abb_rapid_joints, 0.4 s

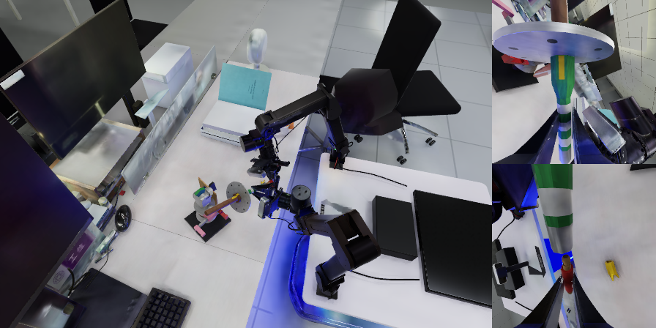R joints 36 114 101 -77 -31 -33, 258 -14 121, -33 40 -86, 85 -27 -45, 13. L joints -52 81 23 57 -42 -62, 313 90 172, 98 -18 -9, 0 -47 88, 18. Camera 201 627 1023, 16 -60 -79, -97 -26 0
T_ROB_R: MoveAbsJ [36.5,113.7,100.9,-76.9,-31.1,-33.3], vmax, fine, tool0;
T_ROB_R: g_MoveTo 13.3;
T_ROB_L: MoveAbsJ [-52.2,81.4,22.6,56.6,-41.8,-62.5], vmax, fine, tool0;
T_ROB_L: g_MoveTo 17.8;

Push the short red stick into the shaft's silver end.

T_ROB_R: MoveAbsJ [37.0,113.3,100.4,-76.5,-31.3,-31.5], vmax, fine, tool0;
T_ROB_R: g_MoveTo 0.0;
T_ROB_L: MoveAbsJ [-52.2,81.3,22.5,56.7,-41.8,-62.3], vmax, fine, tool0;
T_ROB_L: g_MoveTo 0.0;
